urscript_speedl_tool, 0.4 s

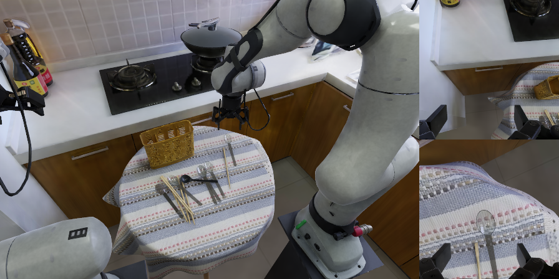R 84 713 729, -2 99 -16, 100 2 3, 88. L -452 379 431, -13 86 49, 95 -4 31, 87. Camera 791, 0 73 68, 100 0 0

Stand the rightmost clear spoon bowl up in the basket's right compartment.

speedl(in_tool([-0.002, -0.005, 0.007, -0.02, 0.00, -0.05]), a=5) # right
rq_move(0) # right
speedl(in_tool([0.000, 0.000, 0.000, 0.00, 0.00, 0.00]), a=5) # left
rq_move(1) # left
